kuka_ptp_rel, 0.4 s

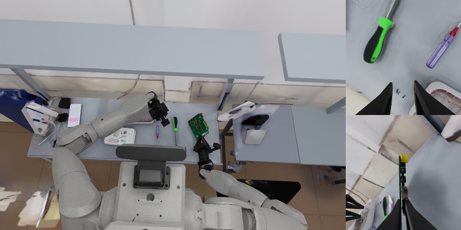R joints 8 -57 51 113 -92 47 -11, 420 -212 85, 98 12 -19, -8 -62 -78, 7. L joints 46 32 -70 -90 -27 -7 75, 529 18 83, -6 -24 -97, -54 83 -17, 29. Camera 13 -48 1372, 38 0 -92, 5 -100 2

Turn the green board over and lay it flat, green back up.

R: PTP_REL {A1 8.80, A2 6.27, A3 -15.49, A4 3.91, A5 -19.27, A6 -6.46, A7 -5.88}
R: GRIP(0.0)
L: PTP_REL {A1 4.21, A2 -3.57, A3 -5.47, A4 7.16, A5 -7.58, A6 -15.29, A7 -1.47}
L: GRIP(21.7)
